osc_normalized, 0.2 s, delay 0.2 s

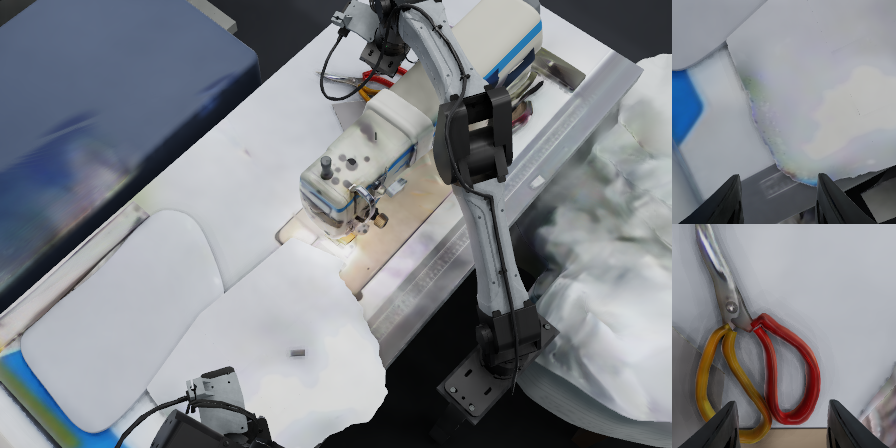R 500 -426 88, 28 -16 -95, 25 -94 23, 46. L 177 213 180, 46 -5 -88, -40 -90 -16, 39. Camera -27 206 1128, 31 -30 -90, -70 -72 0

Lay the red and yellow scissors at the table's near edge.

[0.000, -0.006, 0.008, 0.004, -0.006, -0.008, 0.06, 0.000, 0.000, 0.000, 0.000, 0.000, 0.000, 0.19]
